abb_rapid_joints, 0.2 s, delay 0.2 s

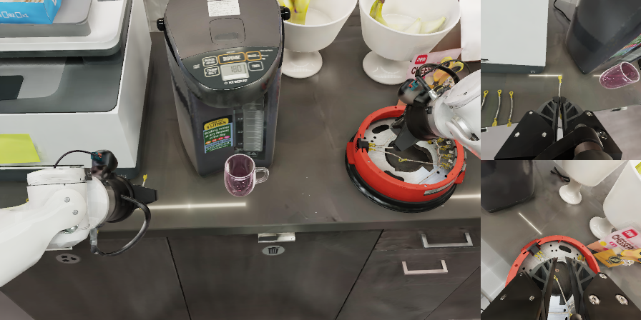R joints 31 -36 -47 -79 76 31 21, 605 -329 121, 57 16 -81, 62 -73 29, 11. L joints 2 -24 6 -113 -132 28 42, 487 178 84, 53 -27 -81, -11 -96 25, 2. Camera 17 12 869, 57 -3 -82, -6 -100 0
T_ROB_R: MoveAbsJ [30.6,-35.8,-47.0,-79.1,75.7,31.2,21.3], vmax, fine, tool0;
T_ROB_R: g_MoveTo 10.9;
T_ROB_L: MoveAbsJ [2.0,-24.0,6.4,-112.9,-131.7,27.8,41.6], vmax, fine, tool0;
T_ROB_L: g_MoveTo 2.2;

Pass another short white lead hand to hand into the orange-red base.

T_ROB_R: MoveAbsJ [32.2,-33.4,-43.1,-84.3,87.8,39.7,16.9], vmax, fine, tool0;
T_ROB_R: g_MoveTo 16.7;
T_ROB_L: MoveAbsJ [1.5,-27.0,3.3,-115.2,-140.7,19.7,43.6], vmax, fine, tool0;
T_ROB_L: g_MoveTo 0.0;
